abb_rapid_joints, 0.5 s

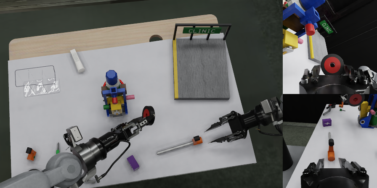R joints 1 28 -75 68 51 35 -65, 384 -236 34, -11 84 -53, 99 13 1, 37. L joints 2 -35 72 -109 -124 -8 12, 444 -36 146, 47 -85 -25, -26 -41 88, 60. Camera 107 29 1270, 35 -5 -94, -14 -99 0
T_ROB_R: MoveAbsJ [1.5,27.6,-74.6,68.1,51.5,35.5,-64.5], vmax, fine, tool0;
T_ROB_R: g_MoveTo 37.0;
T_ROB_L: MoveAbsJ [1.9,-35.4,72.3,-108.8,-124.0,-8.5,11.9], vmax, fine, tool0;
T_ROB_L: g_MoveTo 59.6;

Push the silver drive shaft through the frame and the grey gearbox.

T_ROB_R: MoveAbsJ [-2.9,29.7,-70.4,67.9,49.2,34.6,-63.2], vmax, fine, tool0;
T_ROB_R: g_MoveTo 37.4;
T_ROB_L: MoveAbsJ [2.0,-35.4,72.3,-108.8,-124.0,-8.5,11.9], vmax, fine, tool0;
T_ROB_L: g_MoveTo 18.4;
